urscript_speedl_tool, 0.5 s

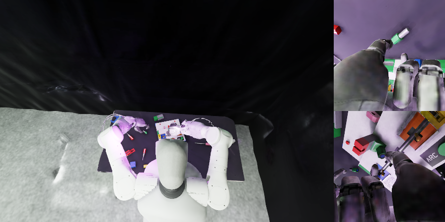R 67 1227 567, -21 86 47, 98 20 6, 26, tips -39 -77 199, -35 -109 197, -18 -75 99, 1 -78 91, 19 -87 80. L -168 1271 596, 14 99 -9, 68 -3 74, 30, tips -44 77 197, -43 117 198, -17 75 101, 3 76 93, 21 82 84. Camera 1324, 2 85 53, 100 -2 0

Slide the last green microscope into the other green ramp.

speedl(in_tool([0.000, 0.000, 0.000, 0.00, 0.00, 0.00]), a=5) # right
rq_move(178) # right
set_thumb([0.000, 0.000, 0.000]) # right
set_index([0.000, 0.000, 0.000]) # right
set_middle([0.000, 0.000, 0.000]) # right
set_ring([0.000, 0.000, 0.000]) # right
set_little([0.000, 0.000, 0.000]) # right
speedl(in_tool([0.001, 0.001, 0.000, 0.01, 0.01, 0.01]), a=5) # left
rq_move(176) # left
set_thumb([0.000, 0.000, 0.000]) # left
set_index([0.000, 0.000, 0.000]) # left
set_middle([0.000, 0.000, 0.000]) # left
set_ring([0.000, 0.000, 0.000]) # left
set_little([0.000, 0.000, 0.000]) # left
